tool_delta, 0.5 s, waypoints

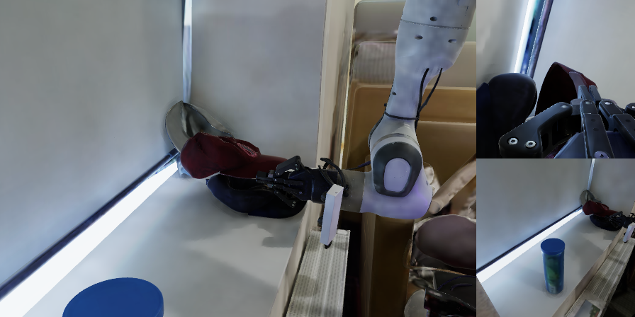R 54 307 836, -96 -5 26, -2 -96 -27, 3. Camera 420, 0 30 95, 100 0 0

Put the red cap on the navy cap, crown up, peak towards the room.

R497492462493507501497
